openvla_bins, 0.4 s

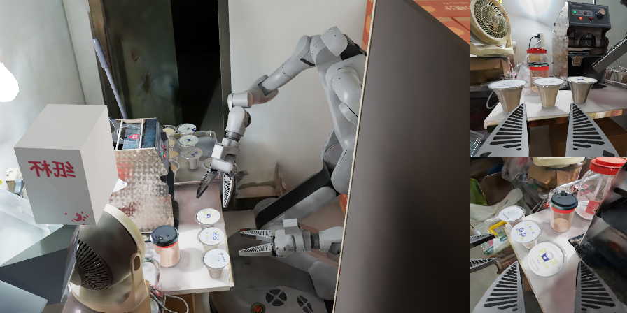R -88 164 1839, -31 94 -11, -89 -25 38, 106. L 30 311 1751, -99 5 11, 6 -57 82, 81. Camera 1298, 0 -83 -56

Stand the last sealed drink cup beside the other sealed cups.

135 106 131 128 128 128 227 128 128 128 128 128 128 176
